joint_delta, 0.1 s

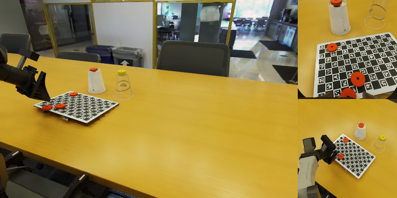R joints 49 106 70 -23 45 52, 343 252 74, 77 -19 -61, -26 -96 -3, 58. Camera -82 -365 377, 83 34 -45, 38 -93 0

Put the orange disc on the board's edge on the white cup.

R493532497518480480501
